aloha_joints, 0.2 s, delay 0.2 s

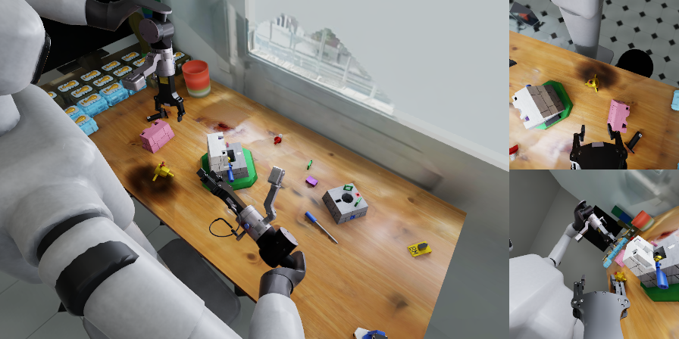R joints 16 60 -57 -98 91 11 63, 279 -65 172, 3 98 22, 58 16 -80, 62. L joints -120 48 132 -97 -24 -28 -74, 360 226 157, -22 -11 -97, -44 90 -1, 57. Camera 49 -447 735, 45 43 -78, 69 -73 0
[-2.088, 0.838, 2.307, -1.685, -0.412, -0.489, -1.287, 0.81, 0.283, 1.053, -1.001, -1.711, 1.586, 0.200, 1.100, 0.87]

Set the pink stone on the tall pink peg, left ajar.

[-2.063, 0.949, 2.350, -1.665, -0.275, -0.738, -1.291, 0.82, 0.234, 1.062, -0.967, -1.761, 1.478, 0.034, 1.043, 0.87]
